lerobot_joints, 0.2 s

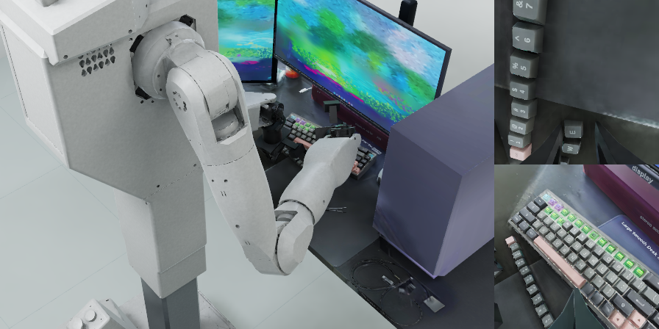R joints -4 -23 26 92 1 -29 37, 549 -52 129, 43 64 -64, 83 -55 1, 0. L joints -1 5 -23 -87 -82 34 74, 458 74 15, 14 3 -99, -97 -20 -14, 27. Torso joints -170. Base. Camera -640 -1105 1563, 46 55 -70, 77 -64 0
{"right_j1.pos": -4.1, "right_j2.pos": -22.9, "right_j3.pos": 25.7, "right_j4.pos": 91.9, "right_j5.pos": 1.3, "right_j6.pos": -29.0, "right_j7.pos": 37.2, "right_grip.pos": 0, "left_j1.pos": -1.1, "left_j2.pos": 4.7, "left_j3.pos": -22.8, "left_j4.pos": -86.8, "left_j5.pos": -82.3, "left_j6.pos": 33.9, "left_j7.pos": 74.4, "left_grip.pos": 30, "t1.pos": -170.0, "forward.pos": 0.0, "left.pos": 0.0, "turn_left.pos": 0.0}

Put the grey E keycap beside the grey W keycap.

{"right_j1.pos": -4.1, "right_j2.pos": -22.9, "right_j3.pos": 25.7, "right_j4.pos": 91.9, "right_j5.pos": 1.3, "right_j6.pos": -29.1, "right_j7.pos": 37.2, "right_grip.pos": 0, "left_j1.pos": -1.2, "left_j2.pos": 4.9, "left_j3.pos": -23.3, "left_j4.pos": -89.2, "left_j5.pos": -82.8, "left_j6.pos": 34.4, "left_j7.pos": 77.0, "left_grip.pos": 34, "t1.pos": -170.0, "forward.pos": 0.0, "left.pos": 0.0, "turn_left.pos": 0.0}
